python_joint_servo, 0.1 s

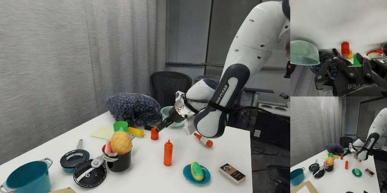R joints -21 40 1 -121 -19 202 9, 679 -184 82, 64 -10 -76, 16 99 0, 61. Camera 368 447 487, 51 -80 -32, -84 -54 -1
arm.servo_j([-0.360, 0.698, 0.015, -2.111, -0.327, 3.529, 0.159])
arm.gripper.move(0.061)

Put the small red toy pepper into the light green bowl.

arm.servo_j([-0.362, 0.794, 0.023, -1.992, -0.325, 3.503, 0.158])
arm.gripper.move(0.062)
